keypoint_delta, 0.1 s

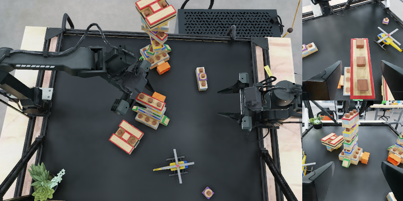R 233 760 214, -94 33 5, 6 1 100, 69. L -15 740 224, 69 64 -33, -44 1 -90, 56. Camera 959, 0 96 28, 100 0 0

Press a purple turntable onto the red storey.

R500500500500500496500500504 L495487503498500496502500504
